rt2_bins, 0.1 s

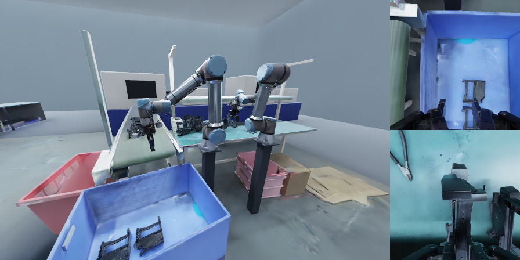R 440 -174 169, 34 0 -94, -3 100 -1, 18. L -107 718 106, 1 -5 -100, -98 -21 0, 44. Camera -900 611 473, 93 -22 -30, -23 -97 0

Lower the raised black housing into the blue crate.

0 118 125 149 128 128 128 255 141 118 145 122 127 129 127
